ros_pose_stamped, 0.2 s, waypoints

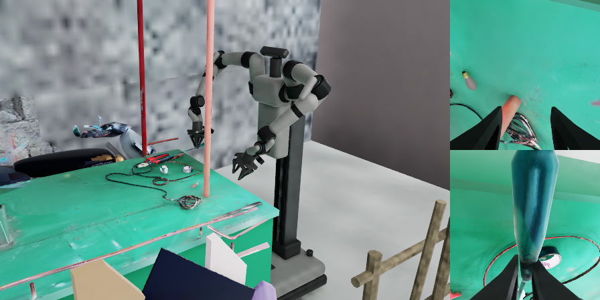R 290 -272 95, 20 22 -95, -21 96 18, 10. L 340 171 97, 27 -41 -87, -8 89 -45, 41. Camera 1312 1494 817, -53 -78 -34, -83 56 0
right_pose: {position: {x: 0.2899, y: -0.2721, z: 0.0947}, orientation: {x: -0.093, y: 0.984, z: 0.103, w: 0.109}}
right_gripper: {position: 0.0105}
left_pose: {position: {x: 0.3403, y: 0.1709, z: 0.0975}, orientation: {x: -0.069, y: 0.964, z: -0.223, w: 0.127}}
left_gripper: {position: 0.0414}

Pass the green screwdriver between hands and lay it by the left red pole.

right_pose: {position: {x: 0.2938, y: -0.2541, z: 0.0973}, orientation: {x: -0.094, y: 0.981, z: 0.131, w: 0.111}}
right_gripper: {position: 0.0000}
left_pose: {position: {x: 0.3395, y: 0.1555, z: 0.1011}, orientation: {x: -0.072, y: 0.959, z: -0.244, w: 0.124}}
left_gripper: {position: 0.0423}
